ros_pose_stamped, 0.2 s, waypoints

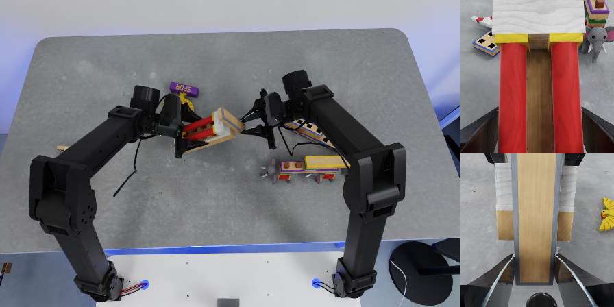R 406 -47 132, -5 87 -49, 100 8 5, 31. L 399 65 113, 7 -86 -50, -100 -6 -4, 63. Camera 5 -8 847, 41 0 -91, -1 -100 0
right_pose: {position: {x: 0.4056, y: -0.0465, z: 0.1323}, orientation: {x: -0.575, y: -0.642, z: -0.360, w: 0.357}}
right_gripper: {position: 0.0310}
left_pose: {position: {x: 0.3987, y: 0.0650, z: 0.1133}, orientation: {x: 0.624, y: -0.600, z: 0.376, w: 0.330}}
left_gripper: {position: 0.0633}

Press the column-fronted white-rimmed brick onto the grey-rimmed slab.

right_pose: {position: {x: 0.4017, y: -0.0385, z: 0.1283}, orientation: {x: -0.575, y: -0.644, z: -0.353, w: 0.361}}
right_gripper: {position: 0.0000}
left_pose: {position: {x: 0.3958, y: 0.0612, z: 0.1166}, orientation: {x: 0.619, y: -0.603, z: 0.377, w: 0.333}}
left_gripper: {position: 0.0222}
